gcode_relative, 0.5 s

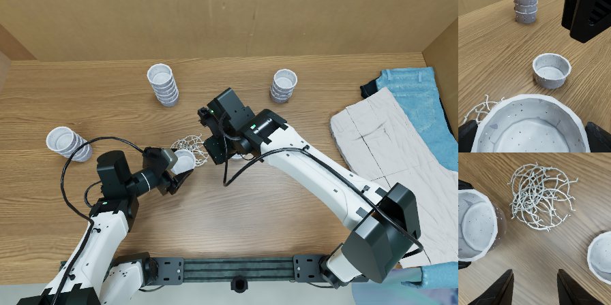R 311 60 169, 17 43 -89, 63 -74 -24, 31. L 286 154 134, 56 -72 -40, -78 -62 2, 76. Camera 75 32 801, 33 -2 -94, -2 -100 1

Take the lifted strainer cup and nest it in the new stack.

T1 G91 G1 X-0.3 Y1.0 Z1.0 A0.0 B0.0 C0.0 S32.1
T2 G91 G1 X-6.0 Y-30.2 Z-7.5 A0.1 B-0.2 C-0.1 S59.8
